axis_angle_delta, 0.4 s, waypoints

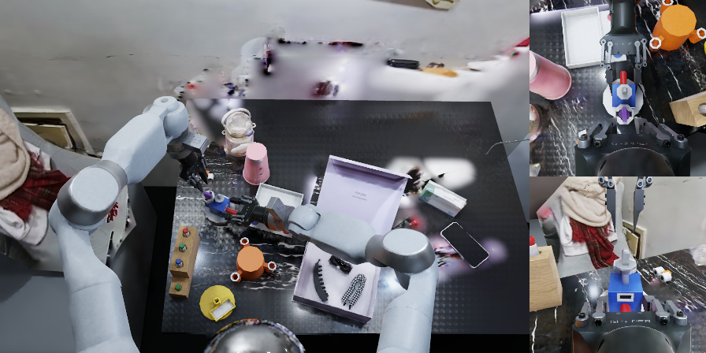R 586 125 42, 35 83 -43, 92 -38 1, 48. L 609 178 134, -10 -23 -97, -92 40 0, 27. Camera -31 -5 1344, 49 0 -87, 3 -100 1

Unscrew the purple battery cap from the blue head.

right rotation: -0.67 0.47 -0.57 0.1; gripper: 0.5
left position: 0.1 -0.2 -2.4; rotation: 0.27 -0.70 -0.66 0.8; gripper: 2.8
